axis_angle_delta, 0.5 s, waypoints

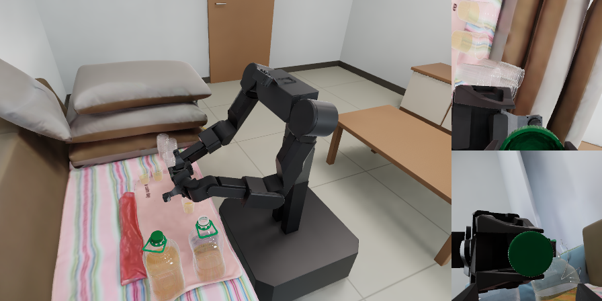R 535 -118 229, 34 75 56, 94 -22 -26, 60. L 562 -57 258, 29 -93 -21, 24 -14 96, 37. Base. Camera 703 873 1018, -31 -77 -56, -93 37 0

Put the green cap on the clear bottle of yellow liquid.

right position: 0.0 -0.2 0.0; rotation: -0.86 -0.25 0.45 1.2; gripper: 5.9
left position: -0.3 -0.8 0.8; rotation: -0.98 0.13 -0.13 5.7; gripper: 3.4
base: 0.0 0.0 0.0
